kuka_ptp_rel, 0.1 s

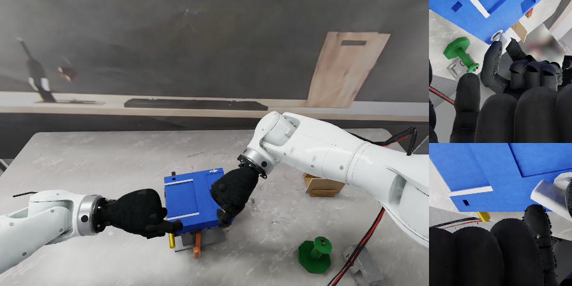R joints -16 -65 -6 -61 -126 -28 -87, 410 -41 153, 0 1 -100, 61 -79 -1, 24, tips 2 -132 184, 12 -159 187, 2 -129 114, 45 -151 89, 21 -128 75. L joints 64 -25 -35 -101 90 -22 50, 343 97 180, 4 -49 -87, 25 -84 49, 30, tips -25 141 205, -24 170 193, -16 130 115, -2 131 104, 11 127 98. Camera 86 -10 711, 72 0 -70, 1 -100 1

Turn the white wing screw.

R: PTP_REL {A1 0.08, A2 -0.10, A3 -0.72, A4 0.21, A5 0.61, A6 0.40, A7 0.04}
R: GRIP(9.6)
R: SET_thumb({thumb_x 2.2, thumb_y -2.2, thumb_z -1.4})
R: SET_index({index_x 0.9, index_y 3.6, index_z -2.9})
L: GRIP(32.5)
